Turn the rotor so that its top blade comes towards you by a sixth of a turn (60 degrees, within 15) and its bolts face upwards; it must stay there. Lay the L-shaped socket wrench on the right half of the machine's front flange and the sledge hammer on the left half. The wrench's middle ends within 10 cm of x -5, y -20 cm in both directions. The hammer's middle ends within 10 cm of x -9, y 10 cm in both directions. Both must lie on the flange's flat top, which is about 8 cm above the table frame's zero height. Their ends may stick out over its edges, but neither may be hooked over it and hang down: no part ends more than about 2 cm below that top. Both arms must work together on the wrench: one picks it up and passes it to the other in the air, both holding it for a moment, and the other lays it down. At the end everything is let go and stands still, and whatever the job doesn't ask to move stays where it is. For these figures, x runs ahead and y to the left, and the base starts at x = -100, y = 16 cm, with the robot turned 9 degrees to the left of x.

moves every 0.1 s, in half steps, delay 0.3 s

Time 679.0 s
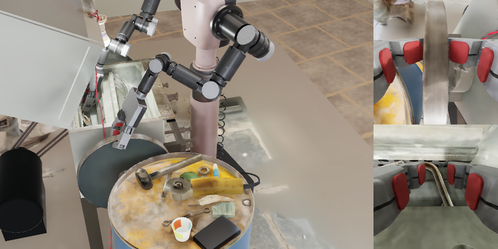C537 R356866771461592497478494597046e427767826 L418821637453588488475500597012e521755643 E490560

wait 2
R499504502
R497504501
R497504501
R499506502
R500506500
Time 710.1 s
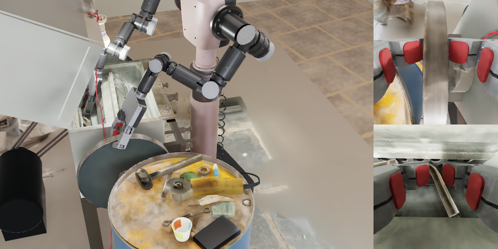C537 R356872768463593493476497597018e427765824 L418821637453588488475500597012e520755643 E490560

hold
Re497502501
Re498510506
hold
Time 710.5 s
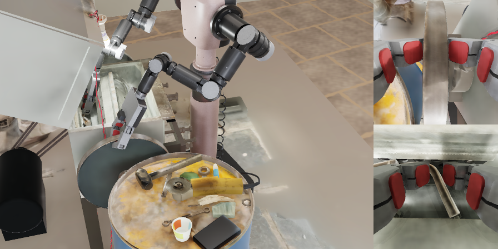C537 R355872768468594495476497597018e426757818 L418821637453588488475500597012e520755643 E490560

hold
hold
Re499508504 Le497522522
Re499508504 Le488538547
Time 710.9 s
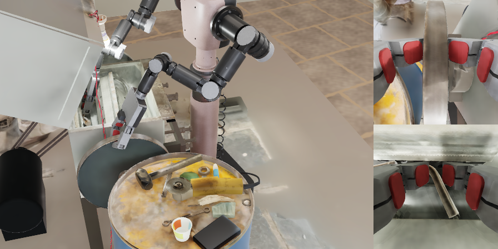C537 R355872768467594495476497597018e425758818 L418821637453588488475500597012e520756644 E490560

L499502504e492530544
L499502504
hold
L504504501
L504504501
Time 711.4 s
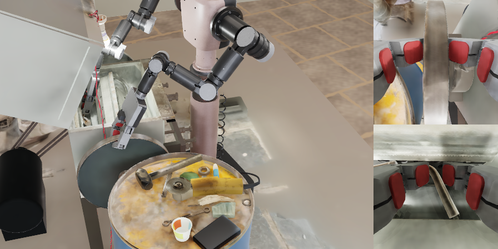C537 R355872767467594495476497597018e425759818 L418821637453588488475500597011e518760650 E490560

hold
hold
hold
hold
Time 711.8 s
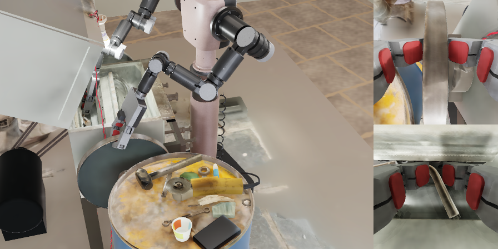C537 R355872767468594495476497597018e426759818 L417821637453588488475500597012e518760650 E490560

Re521512488
Re500508506
R510506495e507504498
R496500505e496498507
R500500500
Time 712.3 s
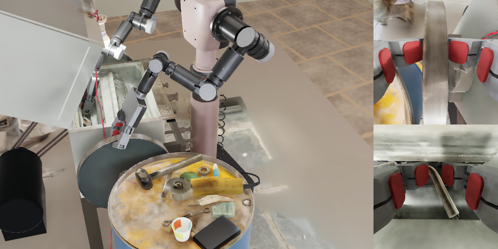C537 R355872767468594495477497597018e427760818 L417821637453588488475500597012e518761650 E490560

R500500500
R500496500
hold
R503500497
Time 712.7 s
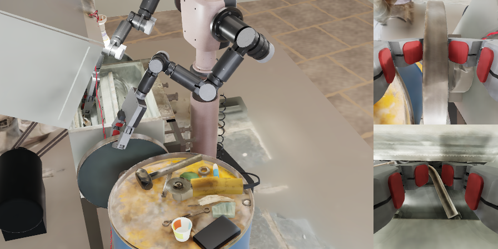C537 R355872767467594495476497597018e425760819 L417821637453588488475500597012e518761650 E490560

R503500497
R504500499
R505500498
R503500499501500496500
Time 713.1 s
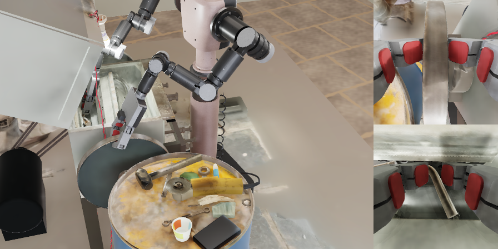C537 R355872767467594495476497597018e425760819 L417821637453588488475500597012e518761650 E490560

R503500499502500494500e498456468
hold
hold
R501492479e498480487
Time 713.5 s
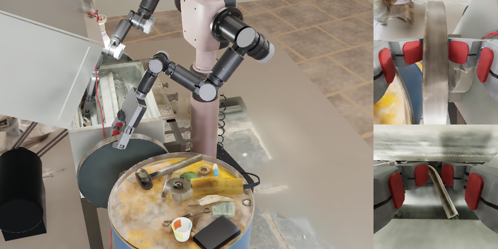C537 R355872768469595495476497597018e425758817 L417821637453588488475500597012e518761650 E490560

R501492479e498480489
R500490481
R499490478
R499488478
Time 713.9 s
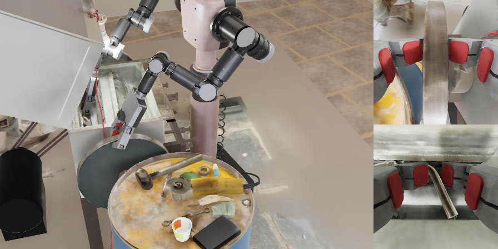C537 R355872769469595497476495597017e425754815 L417821637453588488475500597012e518761650 E490560

R501488479
R499490478
R499490478
R501488479
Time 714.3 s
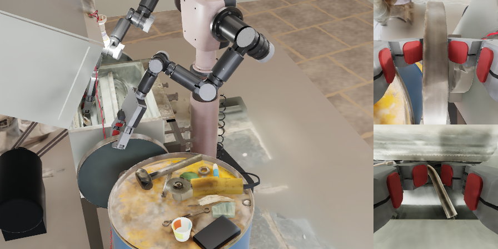C537 R355873769469595497476495597018e425754815 L417821637453587488475500597012e518761650 E490560

R499488478
R499490478
R501490477
R499490478 Le495514528
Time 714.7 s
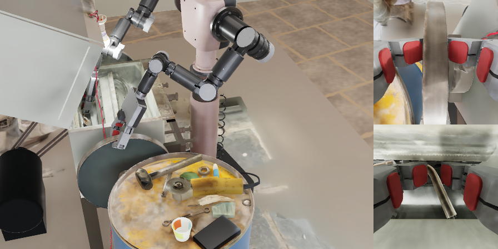C537 R355872769469595497476495597018e425754815 L417821637453588488475500597012e518761651 E490560

R499488478 Le486524554
R501488479 L501500504e483520562
R499490478 Le502506507
R500490477 L499500504e501504509
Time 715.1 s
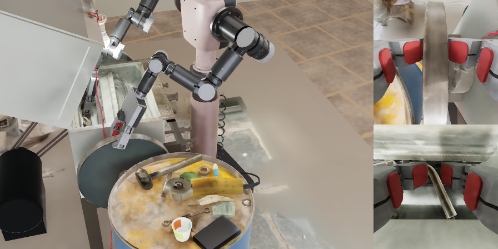C537 R355873769469595497476495597018e425753815 L417821637453588488475500597012e516762653 E490560

R499490478 Le504502493
R499490478 Le501504509
R501488477 Le506502494
R501488479 Le501506509
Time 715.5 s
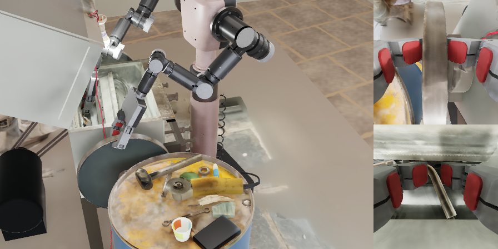C537 R355873769469595497476495597018e425753815 L417821637453588488475500597012e515764659 E490560

R499490478 Le506502494
R500490477 L501500504e501506509
R499488478 Le507502492
R499488478 Le502504507
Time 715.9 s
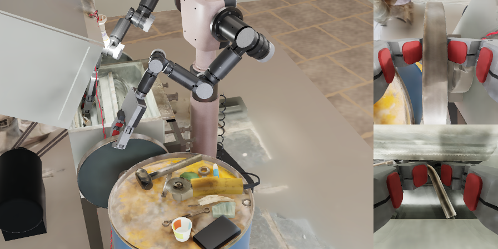C537 R355873769469595497476495597018e425753814 L417821637453588488476500597012e515764659 E490560

R500490477 Le506502494
R499490478 Le501504509
R501488479 Le506502494
R500488477 L501500504e501504509
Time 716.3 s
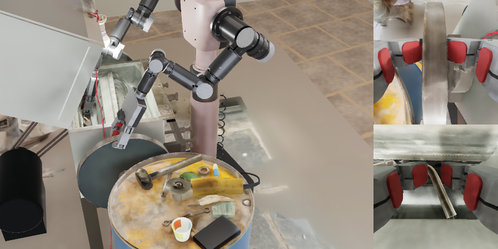C537 R355873769469595497476495597018e425753814 L417821637453587488476500597012e515764659 E490560

R499490478 L503500497e507502492
R499490478 Le501504509
R500488477 L503500497e506502494
R501490479 L499500504e501504509
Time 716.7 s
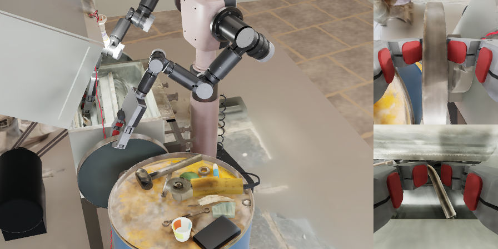C537 R355873769469595497476495597018e425753814 L417821637453587488476500597012e515764659 E490560

R499490478 Le507500492
R500488477 Le501504509
R499488478 L503500497e506502494
R499490478 Le502504507
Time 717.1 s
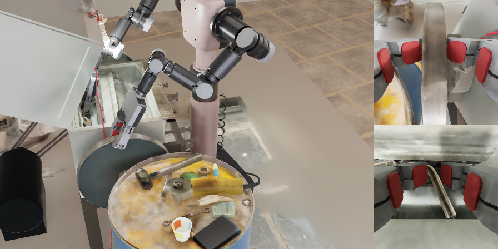C537 R355873769469595497476495597018e425753814 L417821637453587488476500597012e514764659 E490560

R500490477 Le507502492
R500488477 L501500504e501504509
R499488478 Le506502494
R499490478 Le501504509
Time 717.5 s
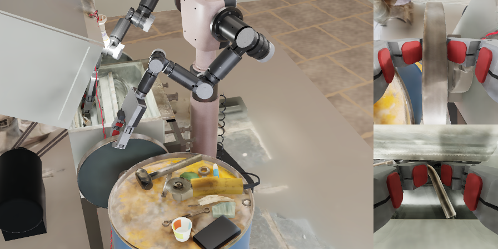C537 R355873769469595497476495597018e425753814 L417820637453587488476500597012e515764659 E490560

R500488477 L503500497e506502494
R500488477 L499500504e501504509
R499490478 L502500494e507502492
R499490478 Le501506509
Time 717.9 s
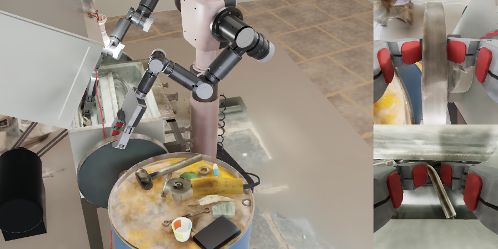C537 R355873769469595497476495597018e425753814 L417820637453587488476500597012e515764659 E490560

R500488477 L503500497e506502494
R500488477 L501500504e501506509
R499488478e498498499 Le507502492
R499488478e498498499 Le502504507
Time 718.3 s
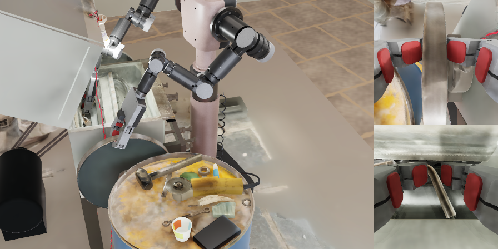C537 R355873769469595497476495597018e425753814 L417820637453587488476500597012e514764659 E490560

R499490478 L503502497e507502492
R501492485 Le501506509
R499494489 L503500497e506502494
R498496493 Le501504509
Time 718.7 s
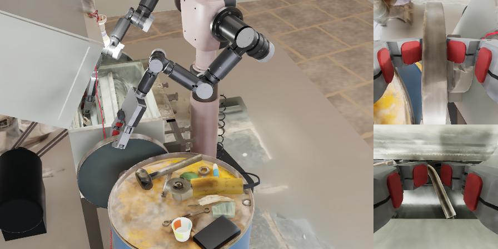C537 R355873769469595497476495597018e425753814 L417820637453587488476500597012e515764659 E490560

L504500493e506502496
L501500503e501506511
L504502495e506502496
Le501506511
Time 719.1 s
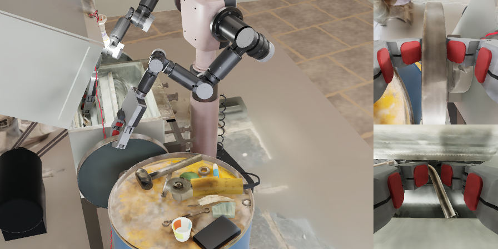C537 R355872768470595496476496597018e425752814 L417820637453587488475499597012e515764659 E490560

L504500495e504502495
Le499504510
L501500496e504502495
Le500506513
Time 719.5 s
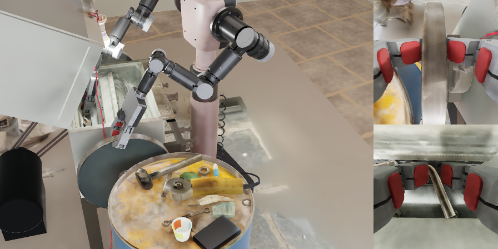C537 R355872768470595496476497597018e425752814 L417820637453587489475499597012e515764659 E490560

L505502491e506502496
Le500506513
L504500495e505502498
Le500506513
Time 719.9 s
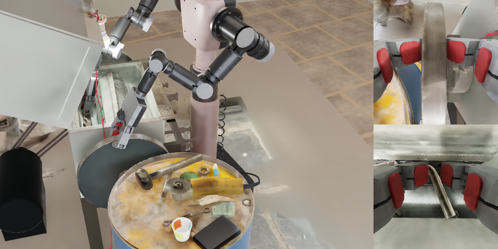C537 R355872768470595496476497597018e425752814 L417820637453587489475499597012e515764659 E490560

L503500492e504504499
Le499506515
L505502491e505502498
Le500506513
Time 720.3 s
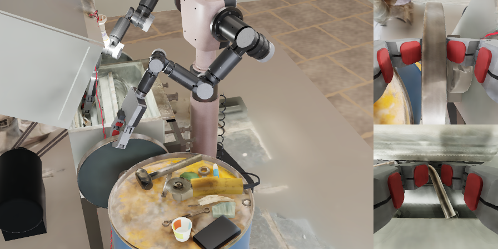C537 R355872768470595496476497597018e425752814 L417820637453587488475499597012e515764658 E490560

L503500492e503502497
Le497506514
L504500495e503502499
hold
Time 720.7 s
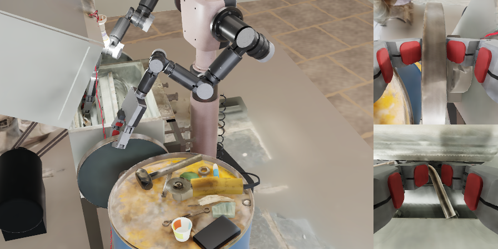C537 R355872768470595496476497597018e425752814 L417820637453587489475499597012e515764658 E490560

L503500492
L499498496
L501498496
L502500494
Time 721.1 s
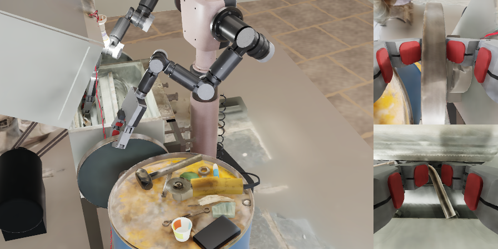C537 R355872768470595496476497597018e425752814 L417820637452587489475499597012e516763656 E490560

L499498496
L501498496
L502500494
L501500496
R502500501 L501498496
L499498496
R501498498 L501500496
R502498501 L501500496
L499498496
R503498499 L502498494
